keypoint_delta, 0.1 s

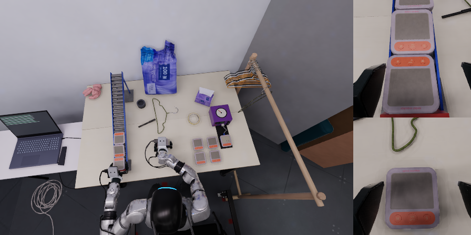R -103 1088 327, -2 66 75, 100 0 3, 83. L -363 1041 179, -7 39 92, 100 0 8, 82. Camera 1145, -1 91 42, 100 2 0

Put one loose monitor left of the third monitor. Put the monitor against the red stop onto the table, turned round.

R496497498491496500500496506 L497501497500502500491501497
